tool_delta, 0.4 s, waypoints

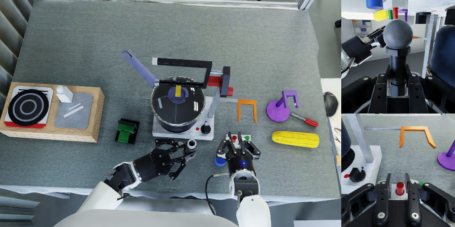R 211 916 267, 3 49 87, 100 1 -4, 29. L 57 842 207, 91 -7 40, -40 0 92, 26. Camera 988, 0 93 36, 100 0 0

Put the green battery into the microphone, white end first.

R506516495499499499501 L500501500500500500474
